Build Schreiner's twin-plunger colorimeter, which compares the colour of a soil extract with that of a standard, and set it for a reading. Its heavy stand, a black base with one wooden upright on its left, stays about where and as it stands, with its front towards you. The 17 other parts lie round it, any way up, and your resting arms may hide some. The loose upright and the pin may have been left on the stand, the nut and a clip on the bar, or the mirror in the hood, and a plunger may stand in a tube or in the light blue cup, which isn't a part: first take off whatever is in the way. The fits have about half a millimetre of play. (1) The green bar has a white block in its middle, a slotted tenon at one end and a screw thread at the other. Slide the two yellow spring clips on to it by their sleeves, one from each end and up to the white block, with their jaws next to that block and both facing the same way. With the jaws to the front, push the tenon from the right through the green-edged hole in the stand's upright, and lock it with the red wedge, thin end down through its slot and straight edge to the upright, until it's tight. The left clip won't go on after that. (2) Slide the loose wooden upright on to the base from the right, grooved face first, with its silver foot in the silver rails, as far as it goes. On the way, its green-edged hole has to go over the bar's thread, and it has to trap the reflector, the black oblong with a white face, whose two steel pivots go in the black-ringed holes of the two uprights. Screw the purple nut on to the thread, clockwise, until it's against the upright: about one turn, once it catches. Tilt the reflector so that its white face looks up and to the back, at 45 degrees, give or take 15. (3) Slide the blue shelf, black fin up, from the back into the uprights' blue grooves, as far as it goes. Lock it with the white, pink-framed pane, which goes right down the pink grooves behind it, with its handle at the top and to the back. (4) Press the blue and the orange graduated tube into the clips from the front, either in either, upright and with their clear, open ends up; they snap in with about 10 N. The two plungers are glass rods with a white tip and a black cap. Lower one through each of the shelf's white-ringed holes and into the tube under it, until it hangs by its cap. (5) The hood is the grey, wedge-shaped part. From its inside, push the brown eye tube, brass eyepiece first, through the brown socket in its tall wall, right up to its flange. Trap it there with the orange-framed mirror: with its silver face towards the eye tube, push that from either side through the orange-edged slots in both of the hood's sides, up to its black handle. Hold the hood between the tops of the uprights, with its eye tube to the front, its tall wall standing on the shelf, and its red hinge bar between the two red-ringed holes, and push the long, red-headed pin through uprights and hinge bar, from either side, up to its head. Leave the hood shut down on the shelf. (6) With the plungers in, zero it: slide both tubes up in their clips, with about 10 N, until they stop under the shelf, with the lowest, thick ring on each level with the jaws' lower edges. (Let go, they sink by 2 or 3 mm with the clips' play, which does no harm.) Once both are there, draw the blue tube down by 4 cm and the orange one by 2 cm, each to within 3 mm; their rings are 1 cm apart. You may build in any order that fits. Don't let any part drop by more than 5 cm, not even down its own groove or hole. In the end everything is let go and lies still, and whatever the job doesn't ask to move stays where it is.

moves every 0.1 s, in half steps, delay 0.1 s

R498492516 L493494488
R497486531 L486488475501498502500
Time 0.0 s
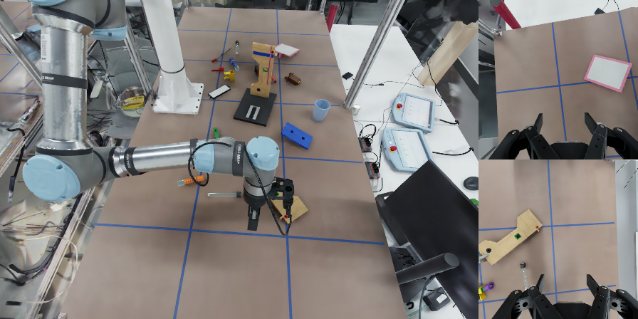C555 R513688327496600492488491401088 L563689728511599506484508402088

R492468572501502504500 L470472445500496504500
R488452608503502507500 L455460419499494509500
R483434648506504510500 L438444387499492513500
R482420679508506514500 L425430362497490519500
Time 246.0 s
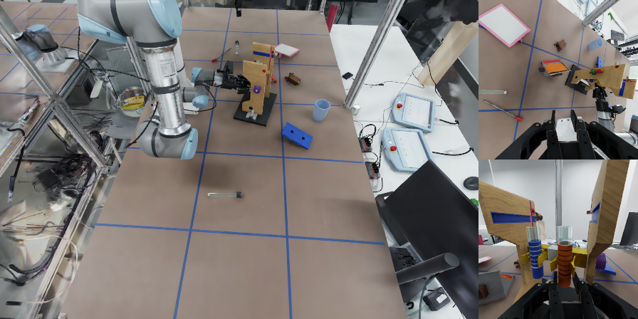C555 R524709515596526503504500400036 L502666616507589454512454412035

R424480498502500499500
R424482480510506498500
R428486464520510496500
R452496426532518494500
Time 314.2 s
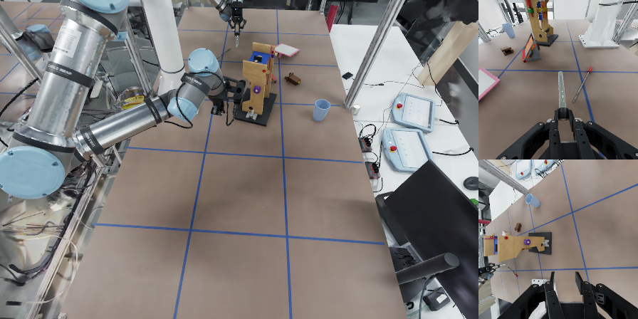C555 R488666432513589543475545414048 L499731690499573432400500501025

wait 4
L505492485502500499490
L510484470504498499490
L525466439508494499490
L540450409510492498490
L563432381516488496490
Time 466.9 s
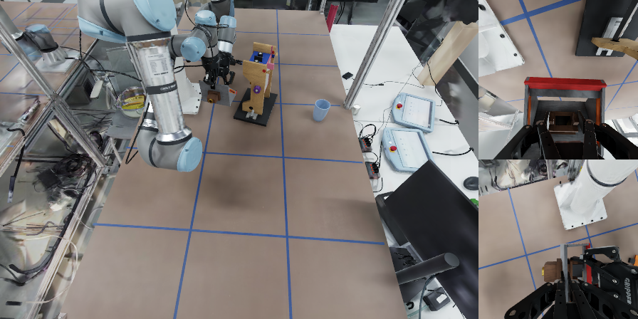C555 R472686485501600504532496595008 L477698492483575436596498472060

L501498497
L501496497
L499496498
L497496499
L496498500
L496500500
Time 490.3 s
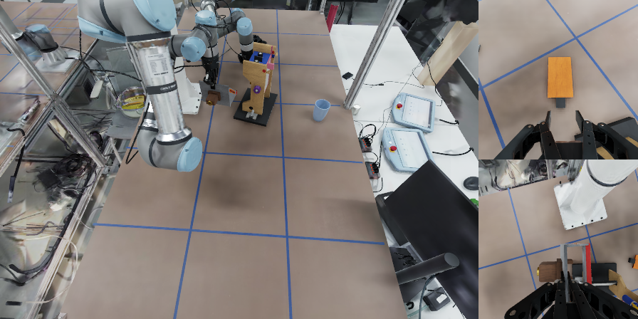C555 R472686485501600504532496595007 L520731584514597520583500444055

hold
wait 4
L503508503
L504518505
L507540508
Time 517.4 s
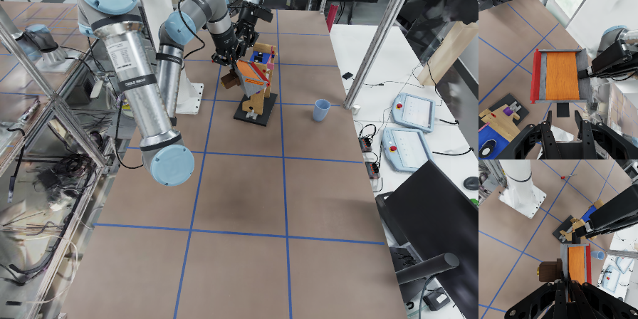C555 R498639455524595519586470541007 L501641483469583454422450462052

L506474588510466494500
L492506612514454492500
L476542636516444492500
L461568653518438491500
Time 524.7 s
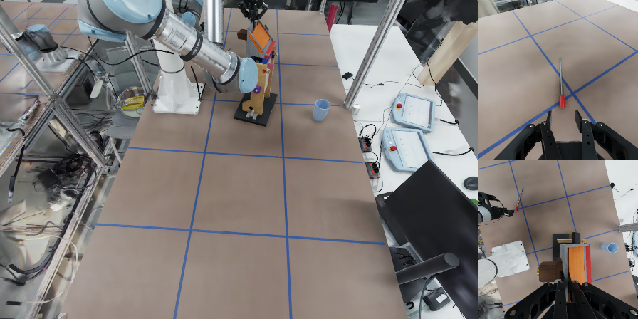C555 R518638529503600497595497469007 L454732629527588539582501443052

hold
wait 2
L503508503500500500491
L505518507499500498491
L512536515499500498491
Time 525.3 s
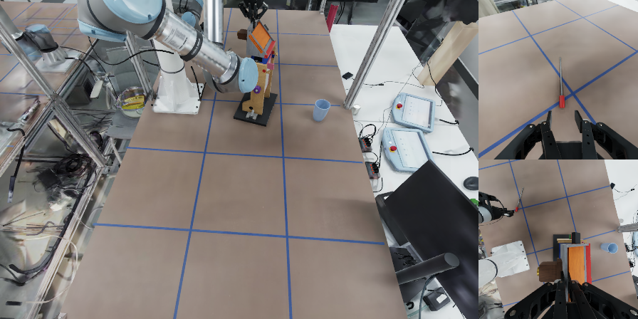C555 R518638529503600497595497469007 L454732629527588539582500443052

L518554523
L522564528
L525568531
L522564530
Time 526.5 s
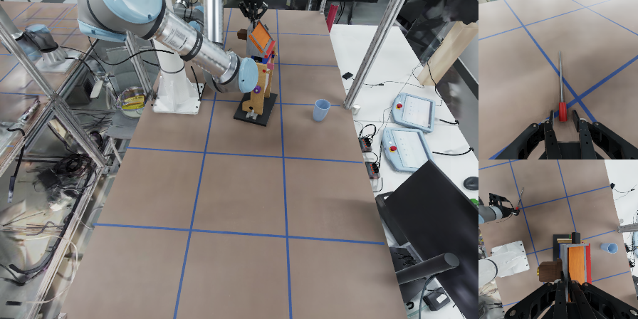C555 R518638529503600497595497469007 L459747635527588538582500442043

hold
hold
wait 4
L500500500500500500460
L500500500500500500460
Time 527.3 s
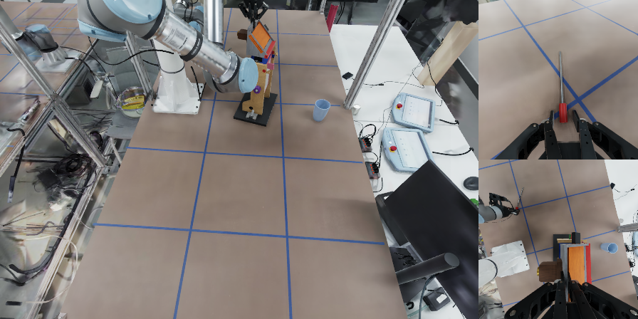C555 R518638529503600497595497469007 L459747636527588539582500442043

L500500500500500500460
hold
L500500500500500500471
L500500500500500500483
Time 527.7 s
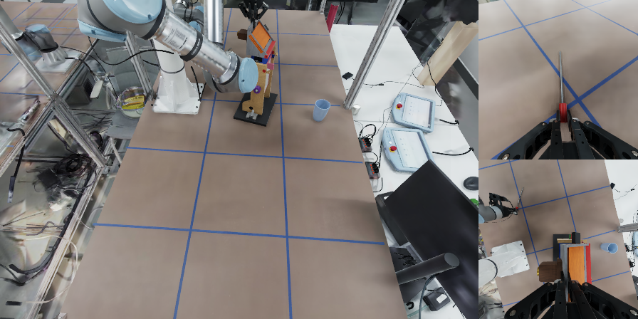C555 R518638529503600497595497469007 L459747636527588539582500442017

L500500500500500500483
L500500500500500500483
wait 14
L500490500
L500480500
L500460500
L499442498
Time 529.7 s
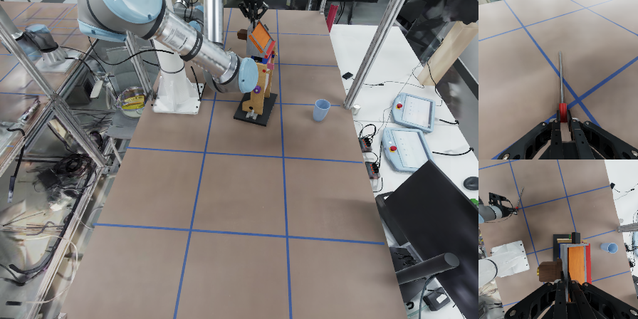C555 R518638529503600497595497469007 L459746636528588539582500442017

L499430498
L499422498
L499428498
L498438501
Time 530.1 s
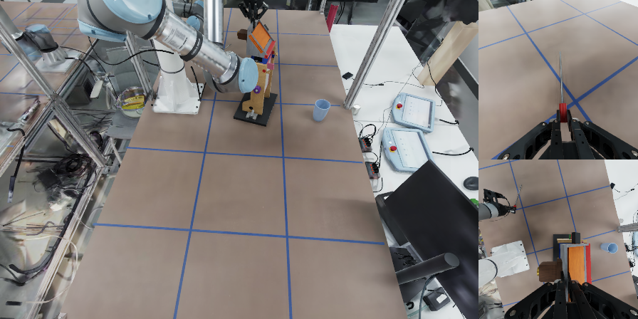C555 R518638529503600497595497469007 L459739636528588539582500442017

L498456501
L497472499
L497486499
L497492499
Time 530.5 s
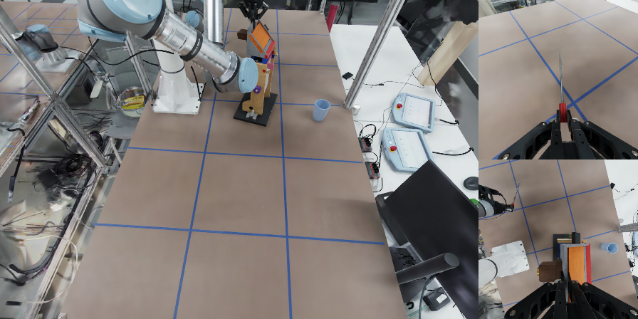C555 R518638529503600497595497469007 L459733636528588539582500442017

hold
hold
hold
hold
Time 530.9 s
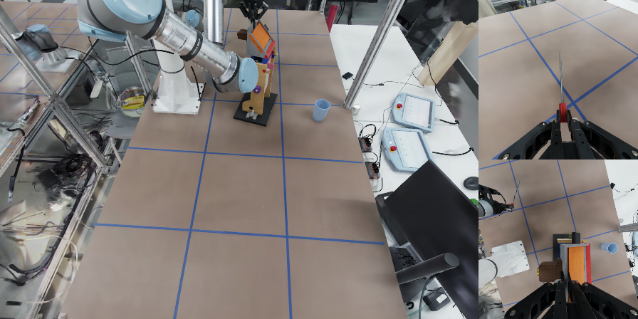C555 R518638529503600497595497469007 L459732636528588539582500442017

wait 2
L514496497502504499490
L526490494506510498490
L554476483512524493490
L578460474518536491490
L602446464526552485490
L621434457534564482490
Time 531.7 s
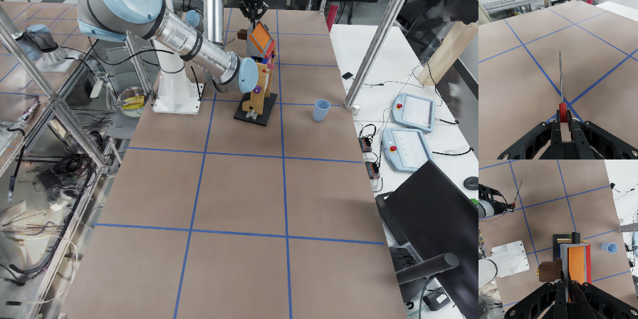C555 R518638529503600497595497469007 L464730634533586540577501436017

L631426455539574478490
L636422453543582477490
L638422452544586476490
L636422453546588475490
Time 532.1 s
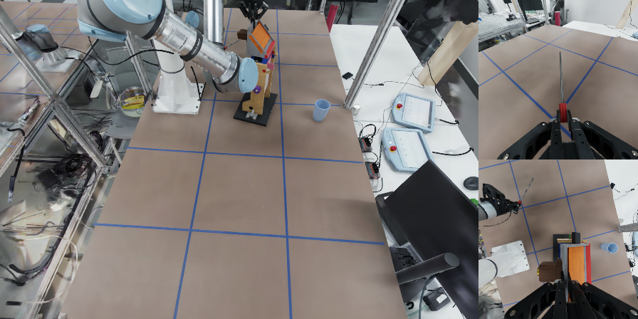C555 R518638529503600497595497469007 L479722629551576539555506417017

L634422454546590475490
L633422456548590475490
L632424459546588475490
L629426462546586474490
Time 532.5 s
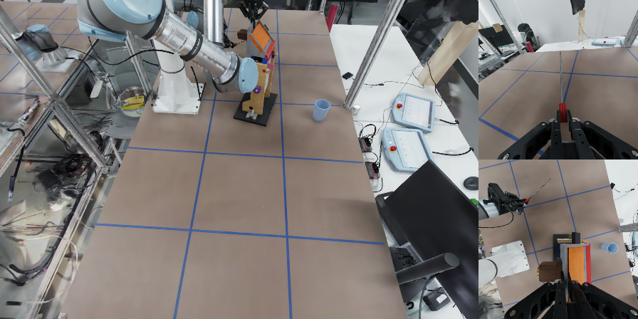C555 R518638529503600497595497469007 L495712624572564529522519404017

L626428466546584474490
L623430469546582474490
L620430472544580474490
L617430476542578475490
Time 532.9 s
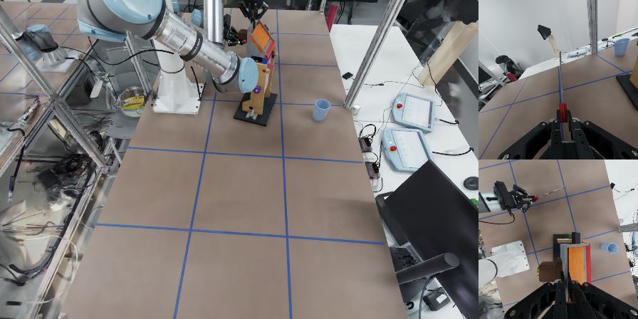C555 R518638529503600497595497469007 L510704619585552511490536407017

L618430478542576475490
L618430478542578475490
L624426477544582474490
L630424475546586474490
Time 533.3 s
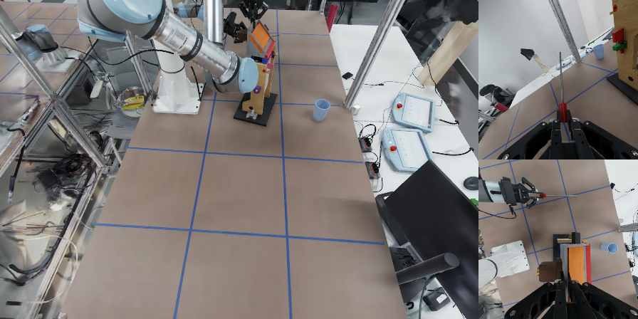C555 R518638529503600497595497469007 L523698615589545493468551420017

L638418469547592471490
L645412465549596470490
L647408460548600468490
L647406458547600467490
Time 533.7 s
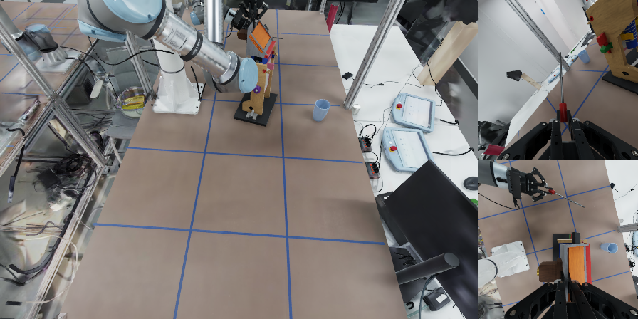C555 R518638529503600497595497469007 L537691612587541472450566444017

L638408452547598467490
L629412452546592469490
L612420446543586472490
L599428440541580473490
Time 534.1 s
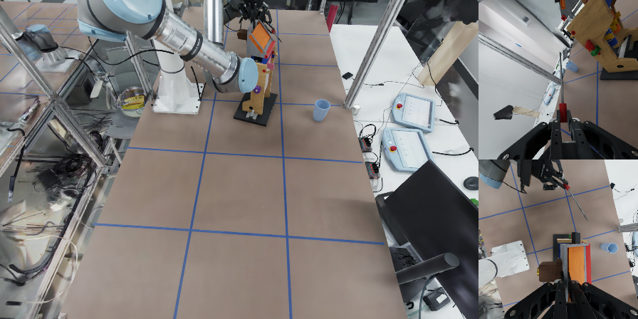C555 R518638529503600497595497469007 L554681606574539446443580480017

L568444433534568478490
L544458427529558482490
L521472432519540488490
L506482438512524493490
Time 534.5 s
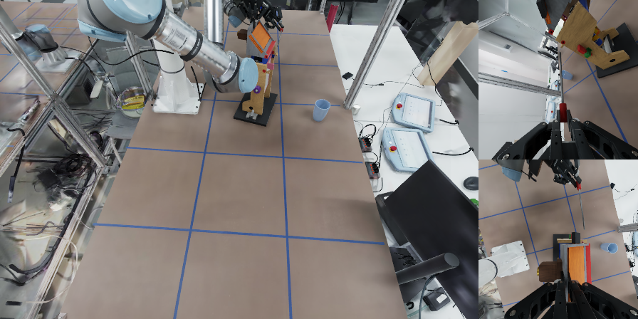C555 R518638529503600497595497469007 L563674598560543432449586509017

L500490455507512495490
L500494472503506497490
L498496484
L498498490
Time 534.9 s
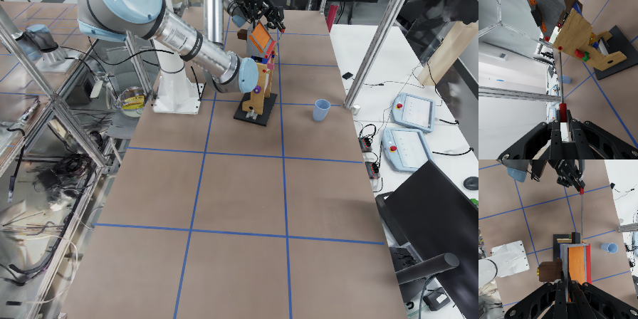C555 R518638529503600497595497469007 L563673593556544429452586516017

L500498494
hold
hold
hold
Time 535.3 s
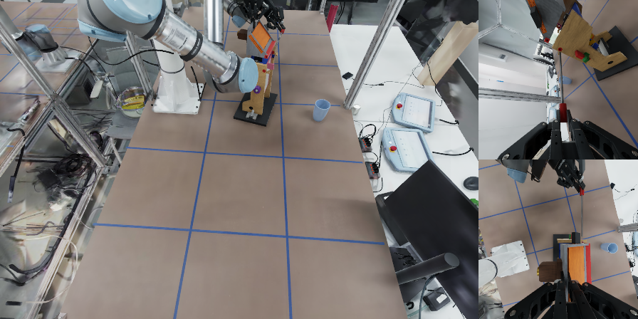C555 R518638529503600497595497469007 L563672592555544429453587516017

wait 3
R499502498
R499504498
R499506498
R499508498
R497510499
R497510499
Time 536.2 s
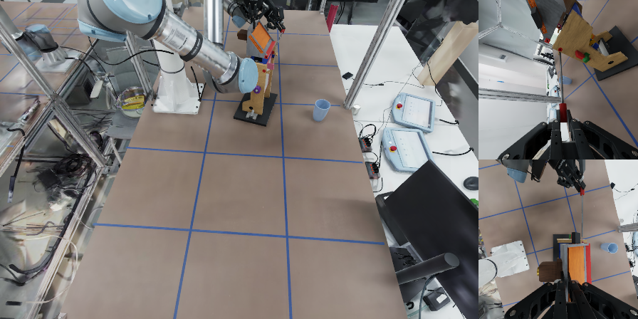C555 R518638529503600497595497469007 L563672592555544429453587516017

R498508501
R500508500499500498493
R500508500
R499510498
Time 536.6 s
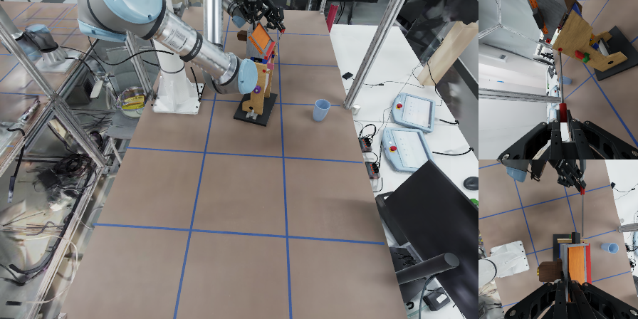C555 R518639529503600497595496469007 L563672592555544429453587517017

R499510498
R499510498
R499510498
R499510498
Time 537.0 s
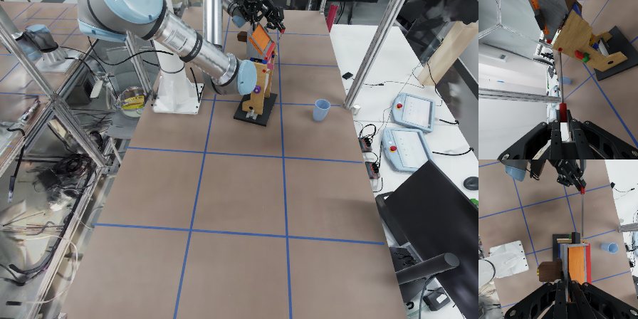C555 R518640529503600497595496469007 L563672592555544429453587517017

R497508499
R498508501
R498508501
R500508500
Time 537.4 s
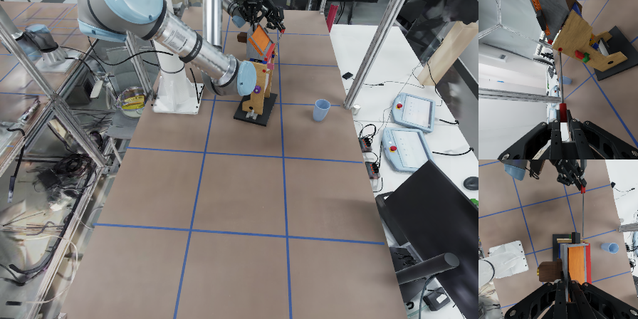C555 R518641529503600497595496469007 L563672592555544429453587516017

R501508502
R501508502
R501510502
R501510502
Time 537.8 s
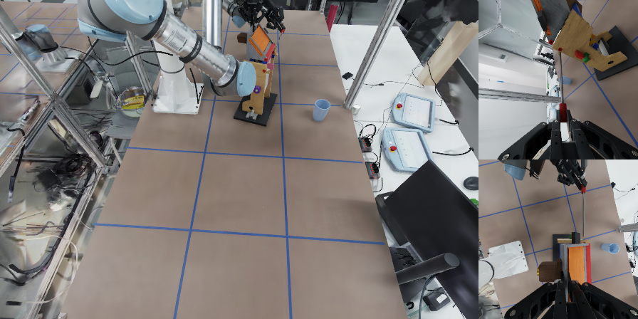C555 R518642529503600497595496469007 L563672592555544429453587516017

R500510500501500497493
R500510500
R500510500
R500508500
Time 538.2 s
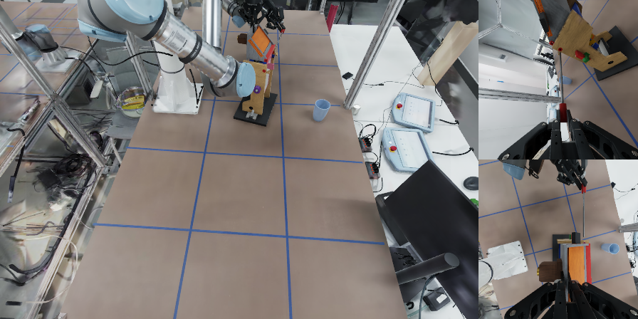C555 R518643529504600497595495469007 L563672592555544429453587516017

R500510500
R500510500502500499493
R499510498
R499508498504500499493
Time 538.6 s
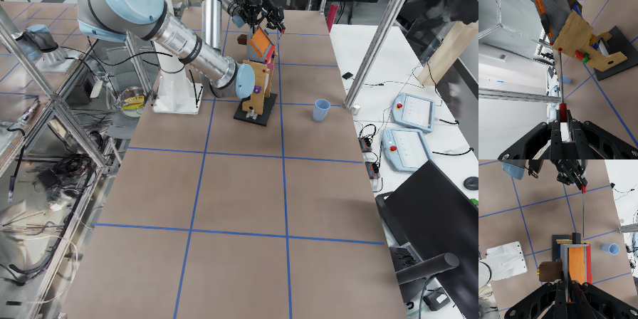C555 R518644530505600497595495469007 L563672592555544429453587516017

R499508498
R497508499
R497506499
R497504499
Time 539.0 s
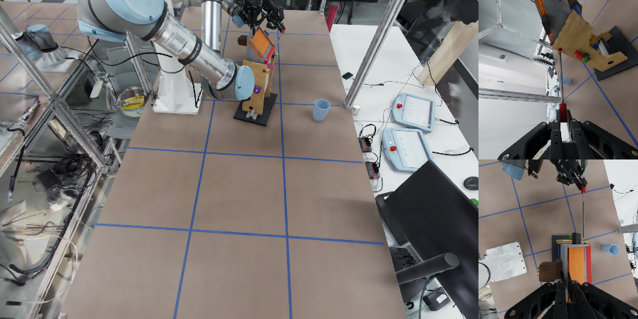C555 R518645529505600498595495469007 L563672592555544429453587516017

hold
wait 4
R500502500503500501493
R499504498
R501504497504498500493
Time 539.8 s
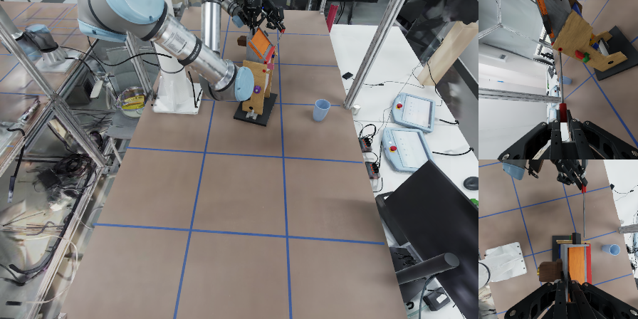C555 R517645529505600499595495469007 L563672592555544429453587516017

R500504496506498500493
R502502495
R502504495
R502504495506500498493
